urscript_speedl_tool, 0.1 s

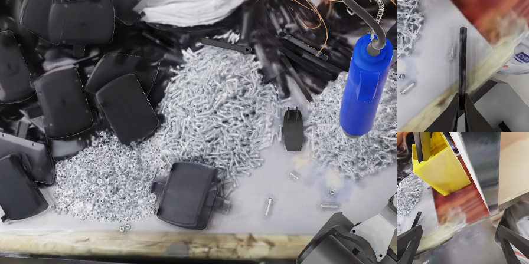R 252 1074 128, 2 63 77, 85 39 -35, 99. L 99 1109 155, 31 91 27, 71 -4 -70, 7. Camera 1139, -10 96 27, 99 10 0

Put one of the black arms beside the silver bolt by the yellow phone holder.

speedl(in_tool([0.000, 0.000, 0.000, 0.00, 0.00, 0.00]), a=5) # right
rq_move(2) # right
speedl(in_tool([0.011, 0.022, 0.026, 0.03, 0.00, 0.06]), a=5) # left
rq_move(255) # left
